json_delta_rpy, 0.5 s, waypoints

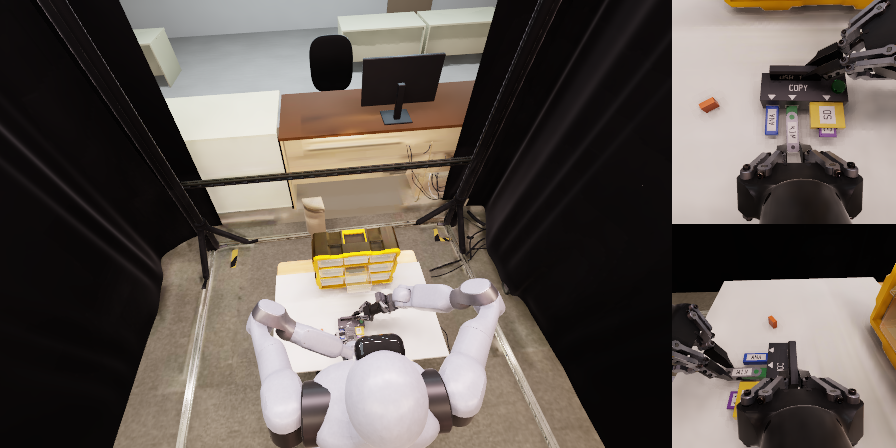R 415 -7 48, 2 76 -65, 100 -2 0, 13. L 313 15 18, 42 0 -91, 2 -100 1, 18. Camera -80 74 1383, 63 -3 -78, -9 -100 -3

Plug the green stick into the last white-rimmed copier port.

{"right": {"grip": 0.04}, "left": {"position": {"x": 3.7, "y": 3.5, "z": 1.0}, "rotation": {"roll": 0.2, "pitch": -0.4, "yaw": -3.3}, "grip": 0.03}}
